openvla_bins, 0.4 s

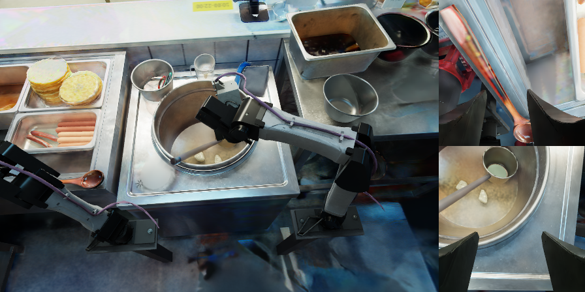R 47 -64 803, 0 -33 94, 97 -24 -9, 72. L -616 64 783, -11 38 92, 30 -87 40, 46. Camera 1152, -2 -48 -88

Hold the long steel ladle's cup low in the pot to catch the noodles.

44 157 152 166 124 122 191 100 154 134 119 108 85 115
